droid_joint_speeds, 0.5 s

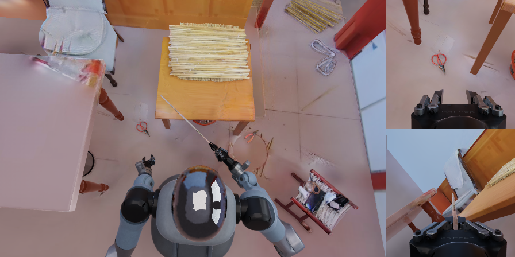R joints -89 54 13 102 60 12 -41, 324 -71 524, 65 75 10, 62 -46 -63, 8. L joints 110 -74 -34 -127 -42 27 -29, 251 314 383, 60 16 -78, 36 -93 10, 45. Camera 48 17 1706, 29 2 -96, 6 -100 0

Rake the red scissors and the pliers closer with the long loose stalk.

[0.05, -0.08, -0.02, 0.04, 0.19, -0.28, -0.02, 1.00, -0.11, 0.12, 0.06, 0.16, -0.37, -0.02, -0.32, 0.58]
